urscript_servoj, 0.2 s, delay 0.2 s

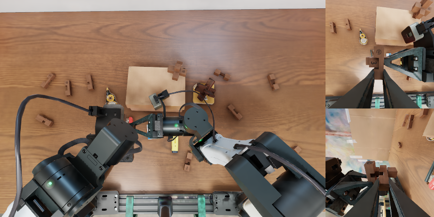R joints 39 110 32 76 -53 83, 228 95 162, -1 100 -3, 9 -3 -100, 17. L joints -45 62 55 -59 -14 -40, 204 121 193, 47 -8 -88, -1 -100 8, 18. Camera 145 4 705, 25 1 -97, 0 -100 -1
servoj([0.6724, 1.9142, 0.5501, 1.3197, -0.9255, 1.4525]) # right
rq_move(206) # right
servoj([-0.7797, 1.0792, 0.9526, -1.0293, -0.2433, -0.6974]) # left
rq_move(206) # left

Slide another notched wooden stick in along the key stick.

rq_move(255) # right
servoj([-0.7894, 1.0845, 0.9447, -1.0315, -0.2502, -0.7049]) # left
rq_move(255) # left
